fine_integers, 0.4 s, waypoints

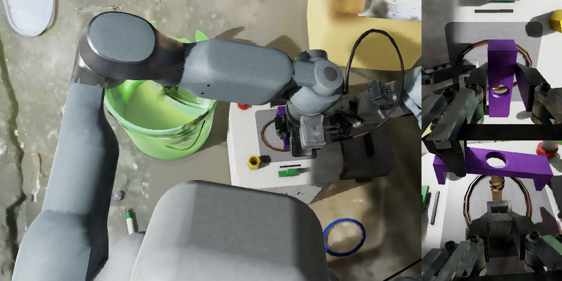R 454 -133 272, -19 74 -65, 97 25 0, 22. L 413 -102 317, 3 2 -100, -26 97 1, 27. Camera -5 9 1450, 32 5 -95, 16 -99 0
45385,-13313,27224,-14547,-18732,-6792,2201,41327,-10153,31719,-4017,30839,180,2693

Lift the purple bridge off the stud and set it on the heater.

45393,-13329,27213,-14561,-18727,-6772,0,40654,-4911,32297,-4054,30813,217,0
